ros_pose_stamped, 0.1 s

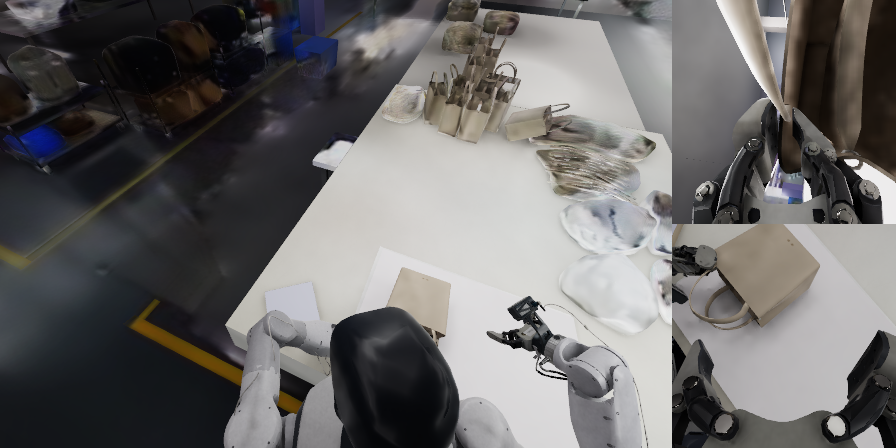R 255 -440 366, 74 30 -60, 40 -91 4, 126. L 400 -181 144, 31 -94 14, -1 -15 -99, 10. Camera -87 78 1230, 66 -4 -75, -7 -100 0
right_pose: {position: {x: 0.2545, y: -0.4402, z: 0.3656}, orientation: {x: -0.872, y: -0.194, z: -0.443, w: 0.075}}
right_gripper: {position: 0.1262}
left_pose: {position: {x: 0.3995, y: -0.1809, z: 0.1437}, orientation: {x: -0.124, y: 0.643, z: -0.749, w: 0.098}}
left_gripper: {position: 0.0104}

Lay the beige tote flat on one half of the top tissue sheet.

left_pose: {position: {x: 0.3968, y: -0.1785, z: 0.1375}, orientation: {x: -0.117, y: 0.639, z: -0.753, w: 0.103}}
left_gripper: {position: 0.0000}
